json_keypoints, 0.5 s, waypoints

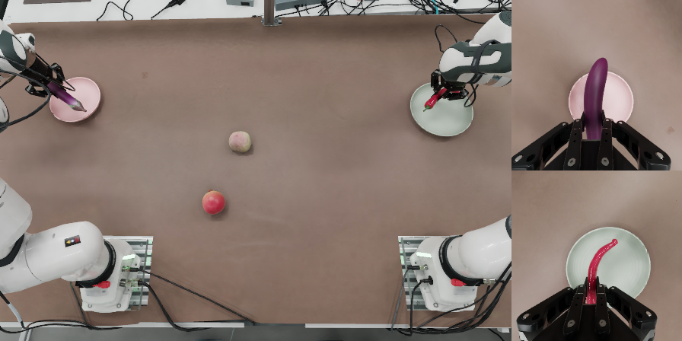R 554 -596 76, 0 0 -100, -74 -67 0, 18. L 591 772 104, -1 0 -100, 78 -63 -1, 34. Camera -28 31 1059, 30 3 -95, -1 -100 -3
{"right": {"points": [554.0, -596.0, 196.2, 568.0, -582.9, 76.2, 539.8, -608.3, 76.1]}, "left": {"points": [591.9, 772.2, 224.0, 611.9, 755.4, 103.8, 570.2, 789.1, 104.1]}}

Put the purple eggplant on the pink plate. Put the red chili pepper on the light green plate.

{"right": {"points": [550.5, -600.0, 151.8, 558.3, -592.8, 31.8, 543.1, -606.5, 31.8]}, "left": {"points": [595.4, 773.0, 185.0, 602.8, 766.9, 64.9, 587.2, 779.5, 65.0]}}
